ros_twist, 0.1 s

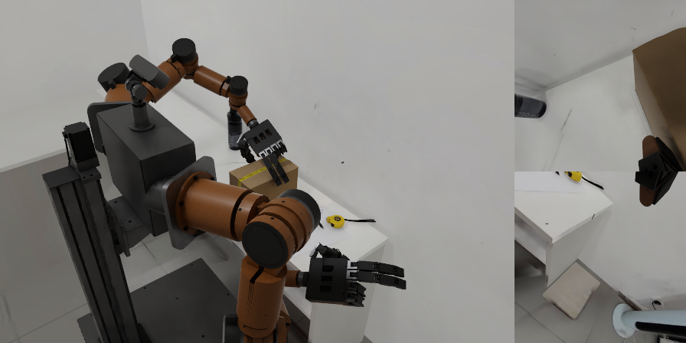R 336 -542 194, 78 2 -63, -2 100 1, 150, tips -94 -46 167, -184 -207 115, -161 -231 111, -37 -90 43, -19 -109 35. L 490 160 167, 23 25 -94, 49 -86 -11, 151, tips -92 48 166, -183 207 114, -159 231 112, -37 90 42, -18 109 35. Camera -448 -1066 1190, 49 67 -56, 81 -59 0

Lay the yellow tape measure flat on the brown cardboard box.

right_twist: {linear: {x: 0.000, y: 0.000, z: 0.000}, angular: {x: 0.00, y: 0.00, z: 0.00}}
right_gripper: {position: 0.150}
right_thumb: {thumb_x: 0.000, thumb_y: 0.000, thumb_z: 0.000}
right_index: {index_x: 0.000, index_y: 0.000, index_z: 0.000}
right_middle: {middle_x: 0.000, middle_y: 0.000, middle_z: 0.000}
right_ring: {ring_x: 0.000, ring_y: 0.000, ring_z: 0.000}
right_little: {little_x: 0.000, little_y: 0.000, little_z: 0.000}
left_twist: {linear: {x: 0.004, y: 0.034, z: 0.126}, angular: {x: 0.00, y: 0.00, z: 0.00}}
left_gripper: {position: 0.150}
left_thumb: {thumb_x: 0.000, thumb_y: 0.000, thumb_z: 0.000}
left_index: {index_x: 0.000, index_y: 0.000, index_z: 0.000}
left_middle: {middle_x: 0.000, middle_y: 0.000, middle_z: 0.000}
left_ring: {ring_x: 0.000, ring_y: 0.000, ring_z: 0.000}
left_little: {little_x: 0.000, little_y: 0.000, little_z: 0.000}
